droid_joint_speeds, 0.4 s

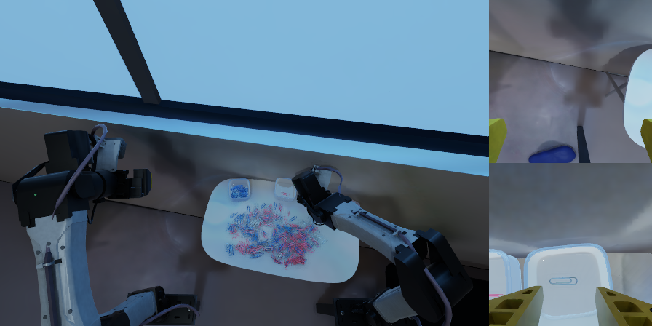R joints 33 99 56 -20 27 42, 359 -162 64, 58 -16 -80, -26 -97 0, 37. L joints 13 77 98 -83 6 10, 280 359 317, 48 2 -88, 3 -100 0, 94. Camera 27 55 898, 46 2 -89, 2 -100 -1

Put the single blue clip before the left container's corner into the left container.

[0.00, -0.02, 0.00, -0.02, 0.00, 0.01, 0.61, 0.00, 0.00, 0.00, 0.00, 0.00, 0.00, 0.00]
